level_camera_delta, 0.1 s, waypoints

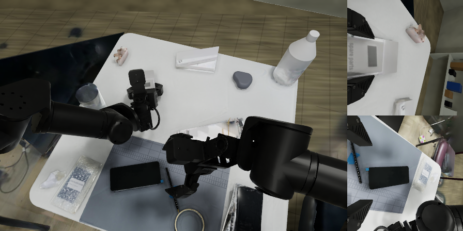R -27 645 159, -60 80 -3, -8 -3 100, 108. L -113 744 517, -11 63 77, 99 0 15, 78. Camera 759, 0 89 46, 100 0 0

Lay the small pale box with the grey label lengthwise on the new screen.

R501499500500500500500 L500500500500501500493
